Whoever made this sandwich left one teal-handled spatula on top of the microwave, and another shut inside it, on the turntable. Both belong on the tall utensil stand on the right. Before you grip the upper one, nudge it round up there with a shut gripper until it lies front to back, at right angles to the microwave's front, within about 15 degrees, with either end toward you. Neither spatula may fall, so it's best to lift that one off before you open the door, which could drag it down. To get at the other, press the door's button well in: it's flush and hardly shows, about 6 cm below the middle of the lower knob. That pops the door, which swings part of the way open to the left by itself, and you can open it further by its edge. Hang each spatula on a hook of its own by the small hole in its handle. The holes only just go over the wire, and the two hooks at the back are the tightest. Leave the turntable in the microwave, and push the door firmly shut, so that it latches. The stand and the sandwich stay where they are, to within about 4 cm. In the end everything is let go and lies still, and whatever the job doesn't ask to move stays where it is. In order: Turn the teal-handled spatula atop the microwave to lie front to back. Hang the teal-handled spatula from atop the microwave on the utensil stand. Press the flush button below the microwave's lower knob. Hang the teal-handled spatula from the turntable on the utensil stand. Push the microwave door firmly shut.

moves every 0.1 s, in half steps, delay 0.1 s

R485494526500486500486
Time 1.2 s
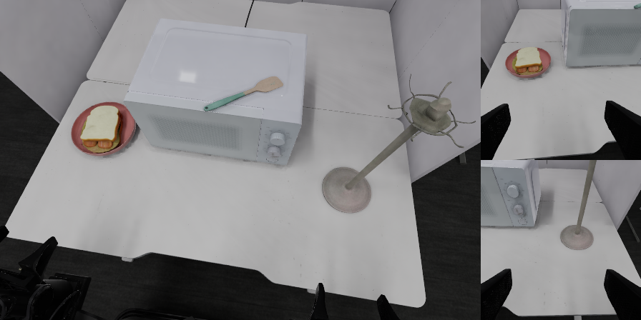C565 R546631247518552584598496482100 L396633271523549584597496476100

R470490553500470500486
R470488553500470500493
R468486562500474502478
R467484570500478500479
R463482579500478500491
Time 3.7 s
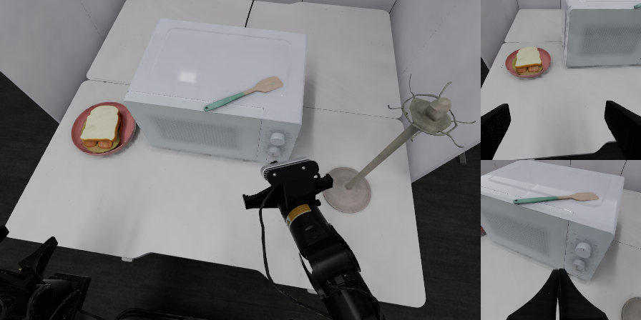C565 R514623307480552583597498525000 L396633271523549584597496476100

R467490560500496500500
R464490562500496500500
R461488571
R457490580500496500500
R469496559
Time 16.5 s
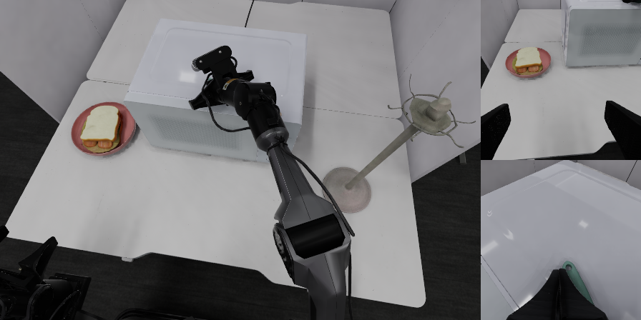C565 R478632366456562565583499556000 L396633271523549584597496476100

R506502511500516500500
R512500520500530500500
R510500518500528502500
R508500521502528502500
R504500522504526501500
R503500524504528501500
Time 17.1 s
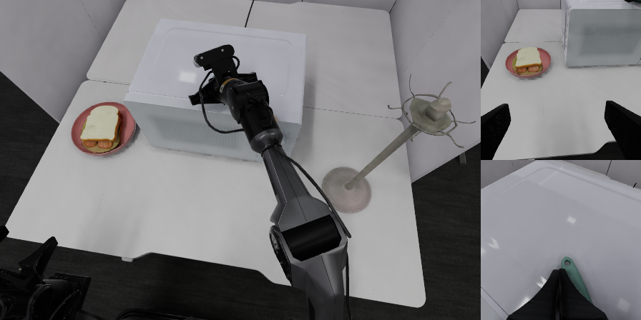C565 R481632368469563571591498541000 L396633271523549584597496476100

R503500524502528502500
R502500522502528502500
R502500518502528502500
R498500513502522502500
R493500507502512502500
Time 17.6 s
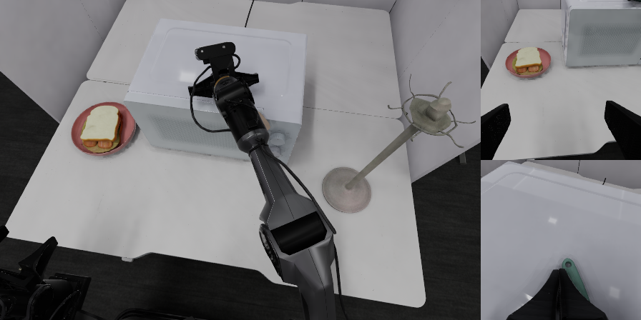C565 R485632372485562577598497521000 L396633271523549584597496476100

R491500504
R491500504
R489500504
R488500502
R488500502
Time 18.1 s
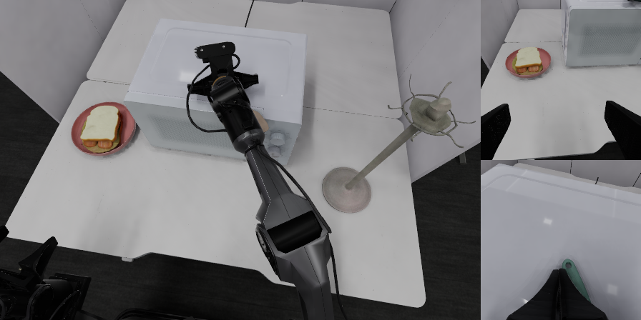C565 R485632372488562578598497517000 L396633271523549584597496476100

R490502500
R490500500
R492500500
R492500500
R496500499
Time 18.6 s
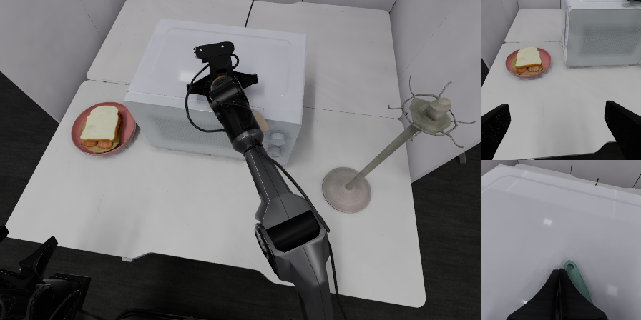C565 R484632373488562578598497518000 L396633271523549584597496476100

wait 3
R493492497
R487482495
R487462495502500502500
R493442493507500503500
R524448477502490498500
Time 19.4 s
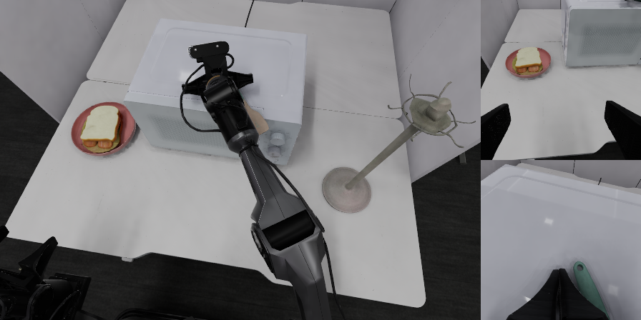C565 R482631372488562577598497518000 L396633271523549584597496476100

R550462457493480495500
R551470459493480493500
R563468461495478497500
R569470455497476496500
R559472457498478498500
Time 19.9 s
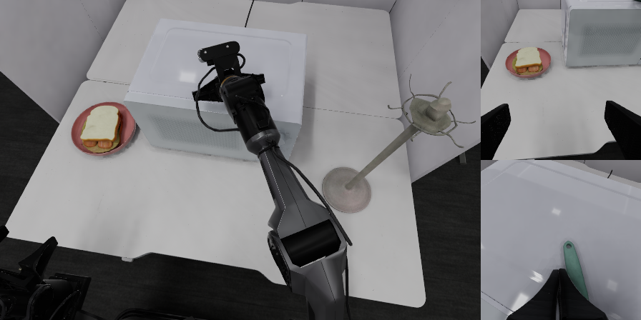C565 R488629364480569570595496531000 L396633271523549584597496476100

R563470457502480502500
R566470452503478504500
R559470457505482503500
R561470457509484504500
R563472450511484506500
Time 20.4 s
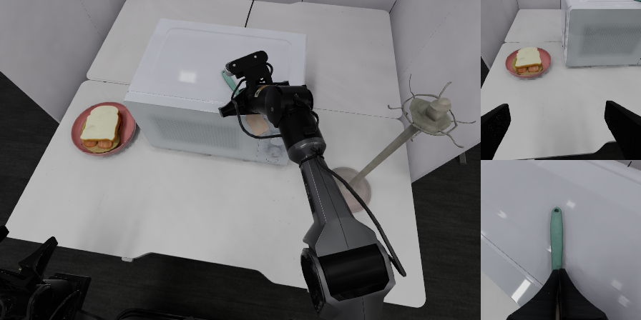C565 R500629354469572562589499546000 L396633271523549584597496476100

R556472456511486506500
R558474462513490505500
R552476465515494505500
R549478468515496505500
R540476476515496503500
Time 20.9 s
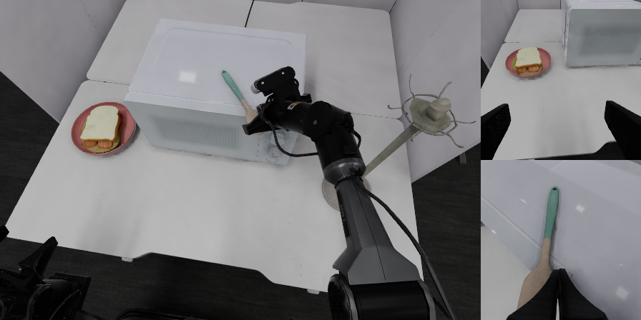C565 R510629345460569561585502553000 L396633271523549584597496476100

R528484486513500502500
R519492494511500502500
R514498497508502500500
R512496500508502500500
R513490502506504501500
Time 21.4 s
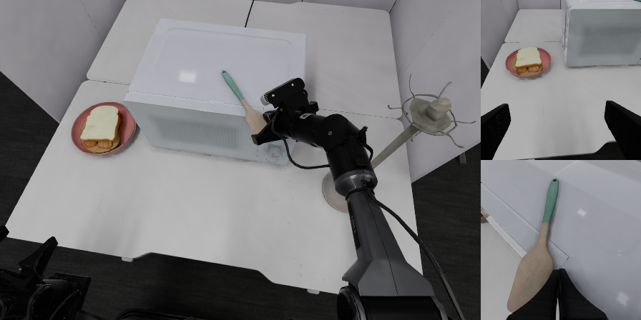C565 R512631342458566562583501555000 L396633271523549584597496476100

R513492502506502501500
R512498500
R512504500
R512502500
R512502498
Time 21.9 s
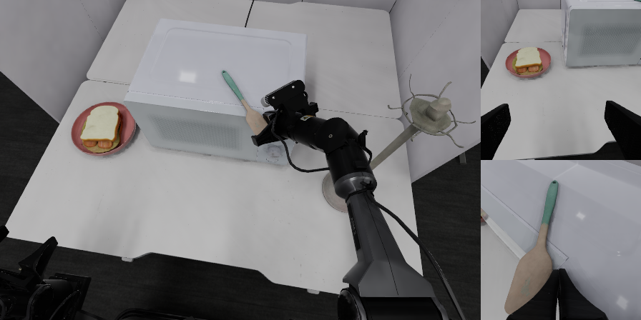C565 R512632342457564564583500555000 L396633271523549584597496476100

R512502498
R512502498
R512502498
R512502498
R512502498
R510502498
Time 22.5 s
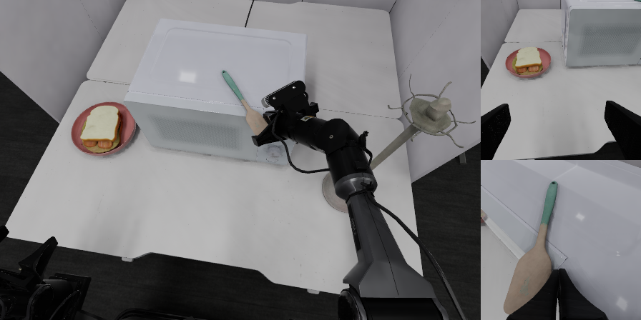C565 R513632342458563565584500555000 L396633271523549584597496476100

R506502499
R504502497
hold
hold
hold
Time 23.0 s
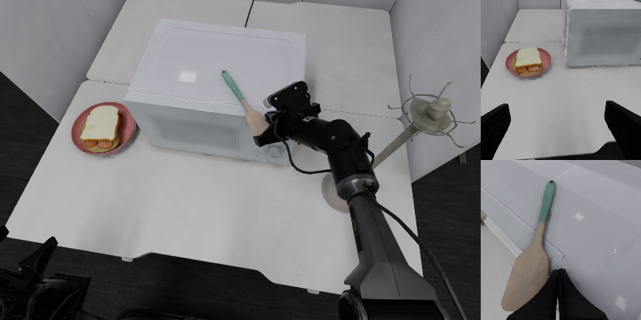C565 R514632342458563565584500554000 L396633271523549584597496476100

hold
R490502492500504500500
R478502484
R469502480500514500500
R463500477498518500500
R468500482498514500500
R471496486498518500500
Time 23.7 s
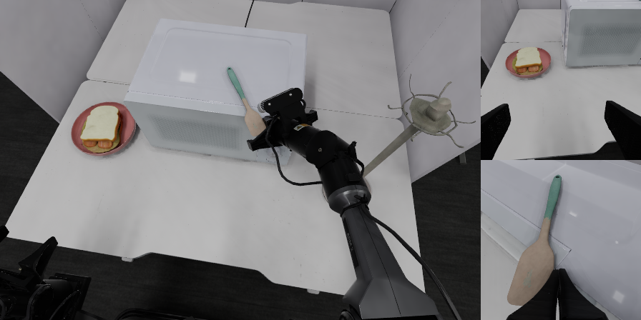C565 R512634339465565567588499547000 L396633271523549584597496476100

R478480494506524501500
R479470498509530502500
R480468500511530502500
R480468500509530504500
R477468499509530504500
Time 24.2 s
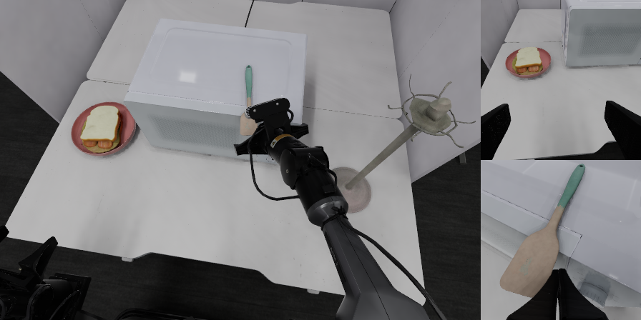C565 R509636336479568570595498530000 L396633271523549584597496476100

R480468502509522504500
R484470501509512504500
R488472502509504502500
R488474502507500503500
R488474500507498503500
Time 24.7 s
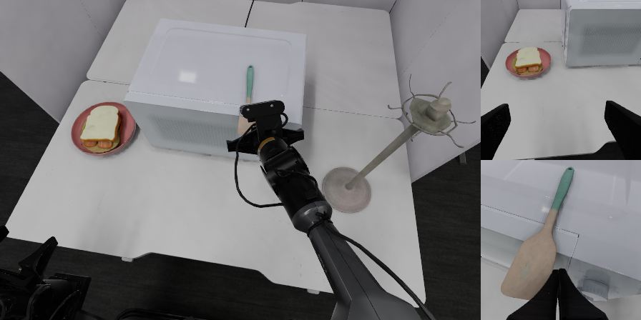C565 R508635336489566574598497517000 L396633271523549584597496476100

R488474500507498503500
R490478502507498503500
R493482504
R495486503
R495488503
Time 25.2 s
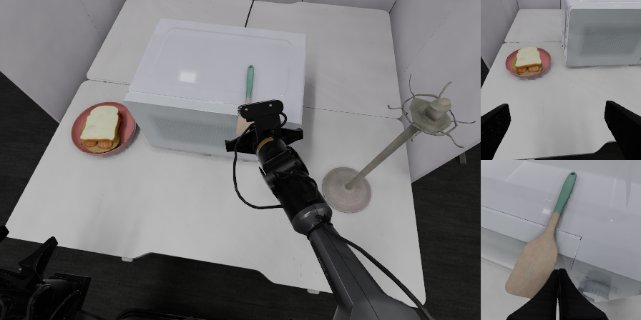C565 R507634335488565575598497518000 L396633271523549584597496476100

R496492503
R498494502
hold
hold
hold
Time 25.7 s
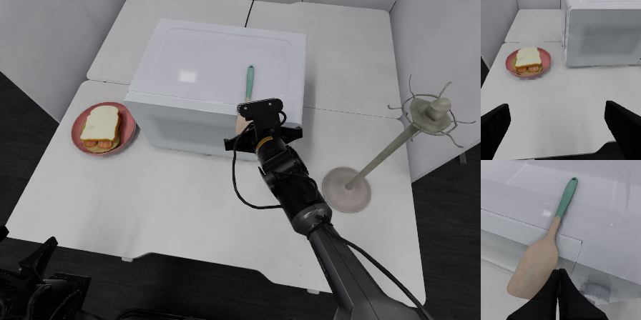C565 R507632336487564576598498518000 L396633271523549584597496476100

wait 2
R508490500
R514480499
R513466502498502500514
R513460503496504499505
R503472524494514499509
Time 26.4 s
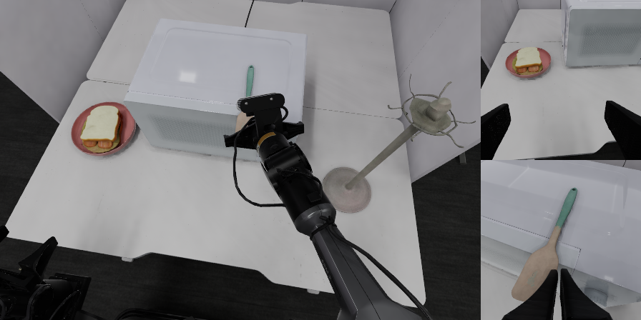C565 R507627336486563577598498519005 L396633271523549584597496476100

R493490544494524499508
R485510556492530500519
R484526554489530498514
R489528545489526498507
R495524527491518498500
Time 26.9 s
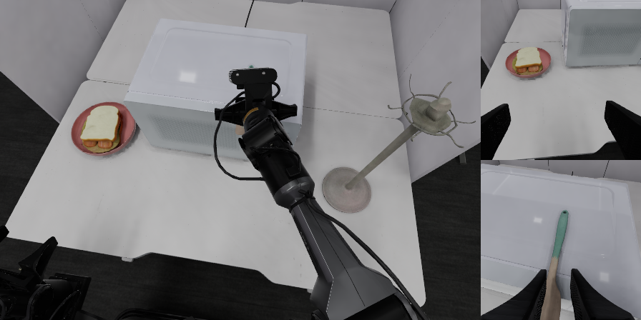C565 R504622346498563578600499504026 L396633271523549584597496476100

R498522521493514497513
R498520521493514497513
R498520521493514497506
R497522517493512497500
R499522515493510495500
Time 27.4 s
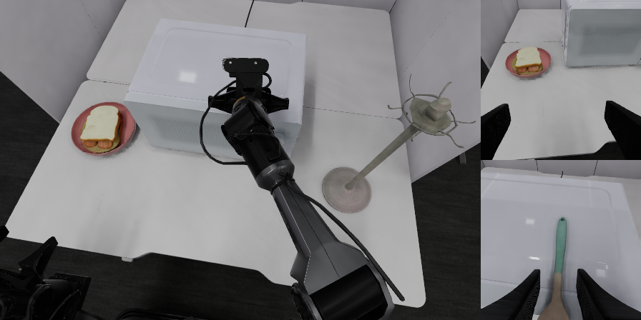C565 R503622352505563577600499495039 L396633271523549584597496476100

R499522515493510495500
R499520515493510497500
R500520512493510497500
R503522505493508497500
R504522501493506495500
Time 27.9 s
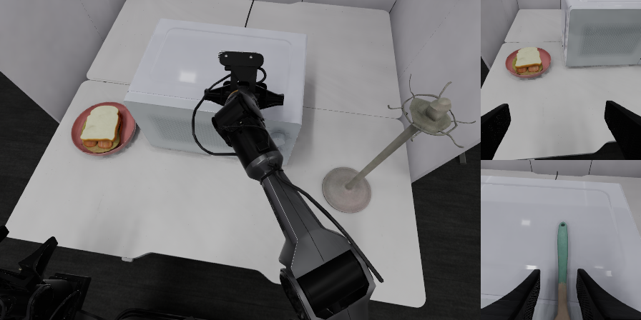C565 R501622355508564577600499490039 L396633271523549584597496476100

R504520499493504495500
R504520499495502497500
R504520497495502497500
R504520499495502497500
R504520497495502497500
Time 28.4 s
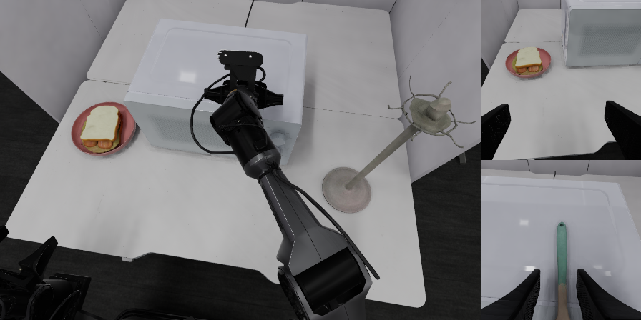C565 R502623355510564576599498489039 L396633271523549584597496476100

R502518498
R502512498
R502508498
hold
hold
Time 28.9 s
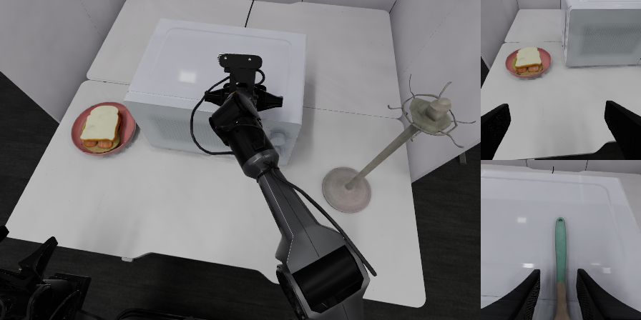C565 R502625355511565575599497488039 L396633271523549584597496476100

hold
R500496500
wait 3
R502508500
R502514500500498502500
R502518500
R502506502
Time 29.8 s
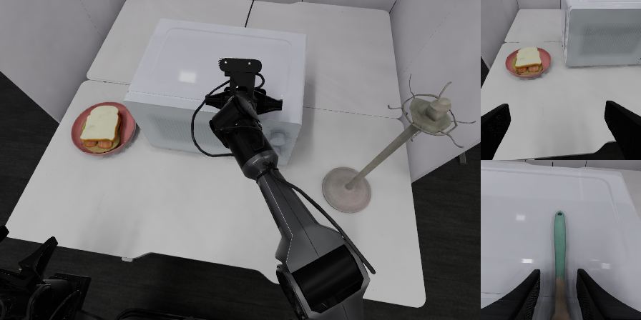C565 R502628354511567574599496489039 L396633271523549584597496476100

R503500504
R503500504
R505496503
R505498503
R505500503
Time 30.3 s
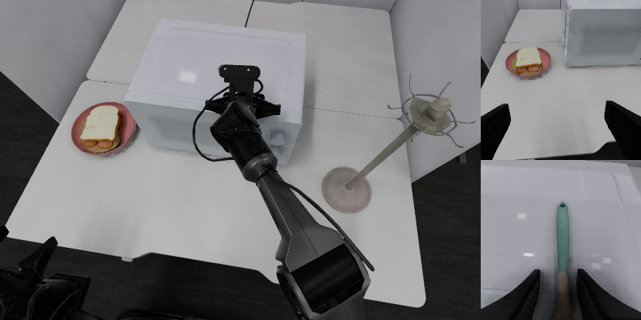C565 R501631354511567574599496489039 L396633271523549584597496476100

R505500503
R505498503
R505498503
R507498503500500500461
R505498503502500500461
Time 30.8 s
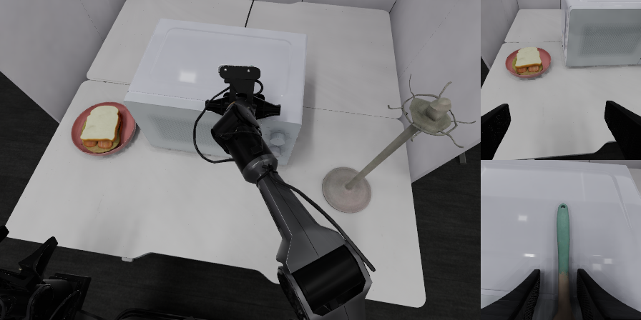C565 R501632354510566575599497489031 L396633271523549584597496476100

R505498503502500500477
R504498501500500502489
R504498501500500502489
R504498501500500500489
hold
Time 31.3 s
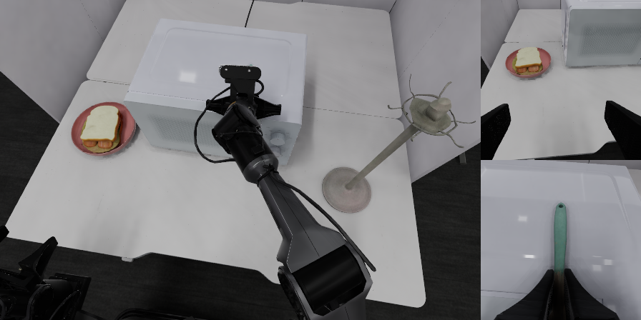C565 R502631355510565575599497489011 L396633271523549584597496476100

hold
hold
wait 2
R498474490504500501490
R500450482508500500490
R512442459509492502490
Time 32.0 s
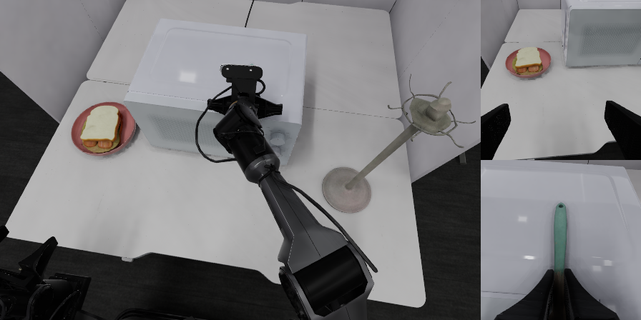C565 R503630354510565575599497489011 L396633271523549584597496476100

R523446440509484502490
R519460445506482501490
R523472444509480504490
R528480439509480506490
R533484432512478508490
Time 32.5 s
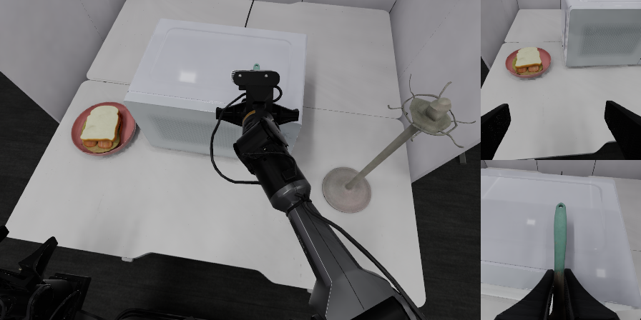C565 R507621342501562579600500499011 L396633271523549584597496476100

R533480430516482507490
R533478430520484506490
R533478430522486508490
R535478430526488507490
R535476430530490506490
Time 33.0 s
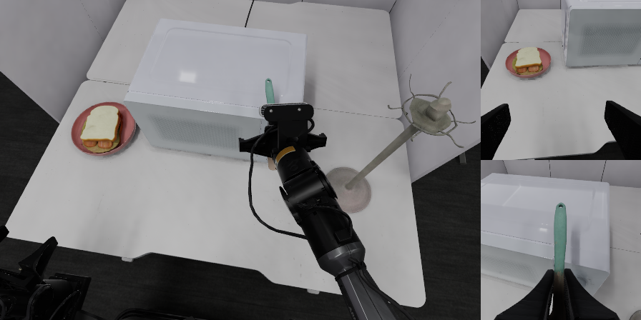C565 R516619326490554584599504510011 L396633271523549584597496476100

R535476430531494504490
R535474432533498503490
R537474431535500503490
R534476438533502501490
R539478439535506499490
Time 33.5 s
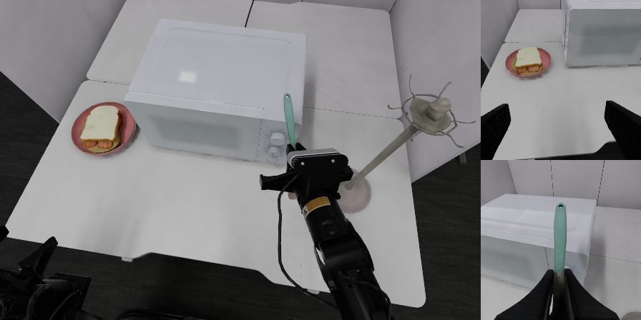C565 R525616310487535593599504513011 L396633271523549584597496476100

R543478438536510499490
R536480448533510500490
R543482450532514498490
R551482449532518498490
R545484458526516499490
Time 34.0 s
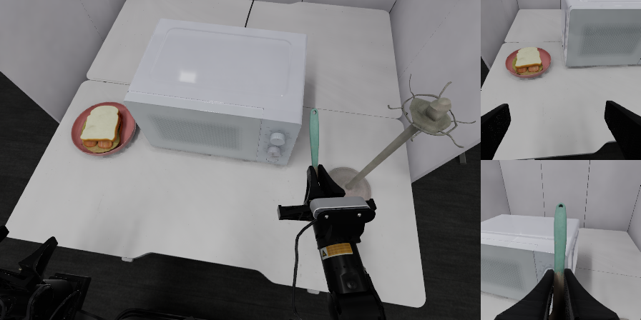C565 R534613298494515599600501506011 L396633271523549584597496476100

R549486459526520499490
R558488456528524496490
R548490464522520496490
R552492465520524496490
R562492463522528496490
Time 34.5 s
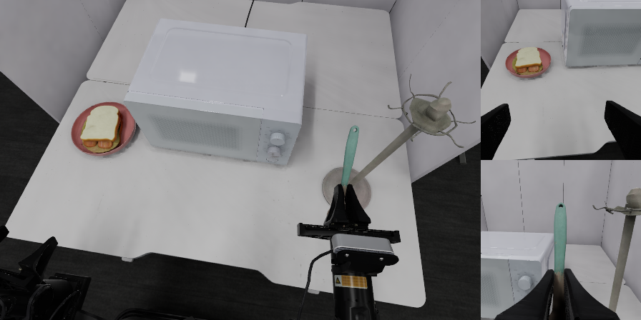C565 R545612288510499600600499490011 L396633271523549584597496476100

R551494469518524496490
R551492469516524497490
R549494472513524495490
R551496471513524495490
R533494481509516496490
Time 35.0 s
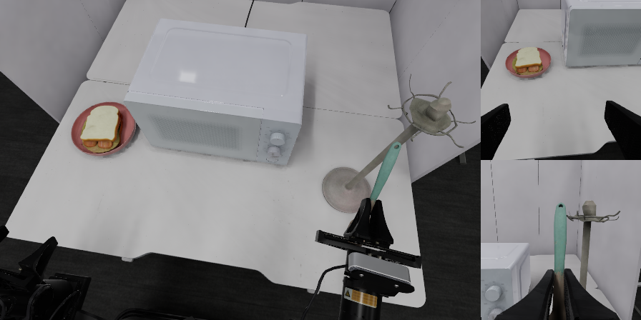C565 R556612281528489595596498472011 L396633271523549584597496476100

R525494485507514496490
R522494485507512496490
R523496485507512496490
R522496487506512499490
R518494490506510499490
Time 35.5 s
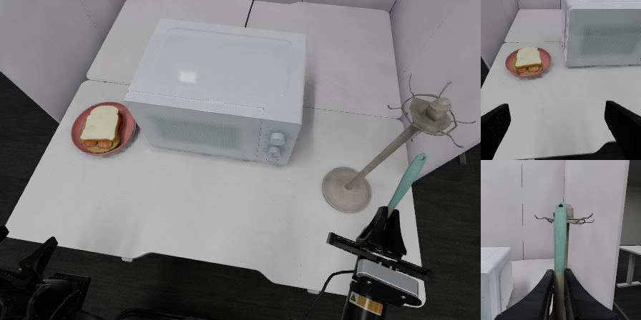C565 R562612277538484591592497461011 L396633271523549584597496476100

R516496491504508497490
R516496491504508497490
R517498492504508497490
R509498496504504497490
R504498499
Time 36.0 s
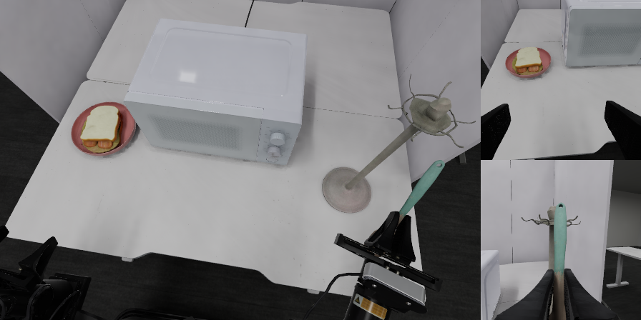C565 R566612275544482588589497455011 L396633271523549584597496476100

hold
R499502504
R499502504
R499502504
R499502504
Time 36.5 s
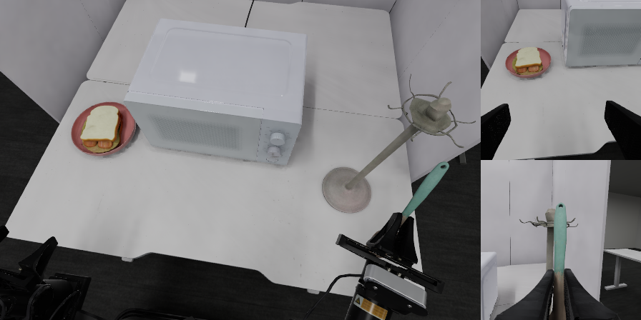C565 R566611275544481587589497454011 L396633271523549584597496476100

hold
hold
hold
hold
R504498501505498505490
R509494502508496511490
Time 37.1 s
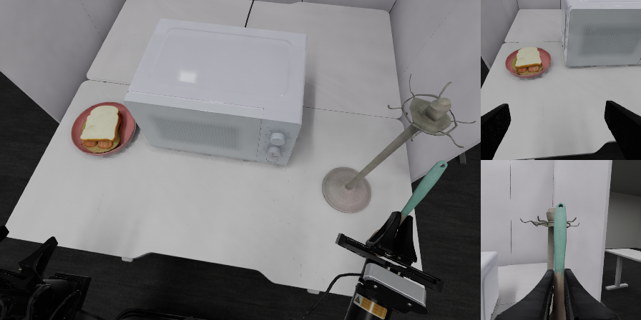C565 R566612275544481588589497455011 L396633271523549584597496476100

R511492504511494516490
R511490506512492518490
R509486506512490518490
R509482506512490518490
R510478508510488518490
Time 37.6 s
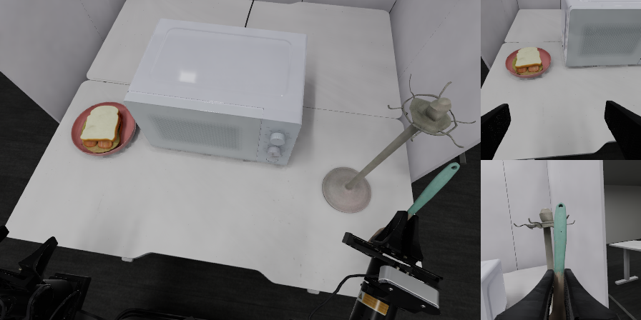C565 R569612275544481588590511458011 L396633271523549584597496476100

R512478508508488519490
R512478508506488521490
R510482508504486522490
R511482506501486524490
R511482506499486525490
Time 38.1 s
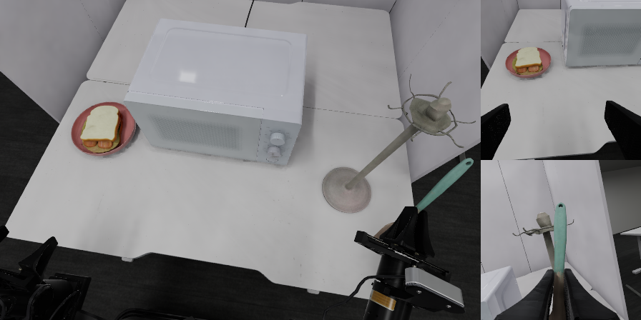C565 R572610277540484590590526465011 L396633271523549584597496476100

R512484508495484527490
R512486508493484528490
R508490511495490517490
R504496511498496509490
R504496509
